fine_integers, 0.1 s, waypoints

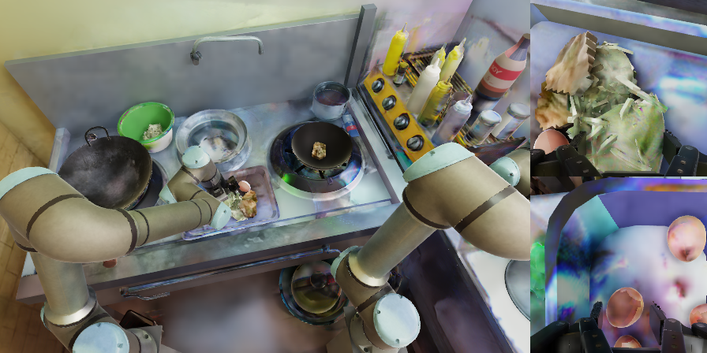R 346 -818 128, -1 0 -100, 100 1 -1, 52. L 505 74 37, 7 -19 -98, -38 90 -20, 77. Camera -121 -46 1085, 56 -3 -83, -9 -100 -2
34590,-81825,12757,-22119,-22260,83,5174,50513,7403,3748,-6038,30312,-3077,7660

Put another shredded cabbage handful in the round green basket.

34581,-81805,18545,-22167,-22285,82,5161,50529,7603,2084,-6032,30314,-3103,7621
